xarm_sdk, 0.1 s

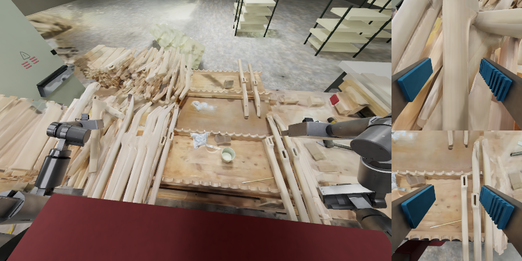R 400 -378 287, 50 1 -87, 0 -100 -1, 61. L 441 617 190, 61 39 -69, 36 -91 -20, 66. Base. Head 6 54. Camera 59 7 736, 58 6 -81, 10 -100 0
right.set_servo_cartesian([399.8, -377.7, 286.9, -179.5, -30.0, -0.2])
right.set_gripper_position(695)
left.set_servo_cartesian([441.3, 617.3, 190.0, -163.8, -44.2, 10.2])
left.set_gripper_position(763)
base.move(0.0, 0.0, 0.0)
head.move(5.6, 54.3)

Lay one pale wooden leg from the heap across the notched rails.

right.set_servo_cartesian([399.8, -377.6, 286.8, -179.5, -30.0, -0.2])
right.set_gripper_position(684)
left.set_servo_cartesian([443.7, 621.2, 178.2, -163.8, -44.2, 10.2])
left.set_gripper_position(766)
